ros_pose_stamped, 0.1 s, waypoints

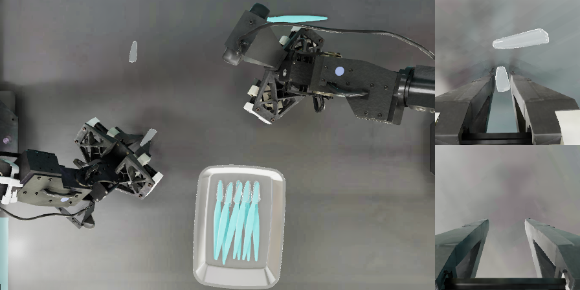R 118 -71 78, 16 31 -94, 86 -51 -2, 28. L 2 148 14, 31 -27 -91, 64 77 -1, 12. Camera -12 -9 870, 1 2 -100, 1 -100 -2
right_pose: {position: {x: 0.1184, y: -0.0707, z: 0.0781}, orientation: {x: -0.857, y: -0.484, z: -0.150, w: 0.096}}
right_gripper: {position: 0.0277}
left_pose: {position: {x: 0.0016, y: 0.1484, z: 0.0144}, orientation: {x: 0.332, y: 0.920, z: -0.075, w: 0.195}}
left_gripper: {position: 0.0122}

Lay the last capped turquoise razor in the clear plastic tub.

right_pose: {position: {x: 0.1435, y: -0.0800, z: 0.0692}, orientation: {x: -0.838, y: -0.517, z: -0.142, w: 0.105}}
right_gripper: {position: 0.0288}
left_gripper: {position: 0.0000}
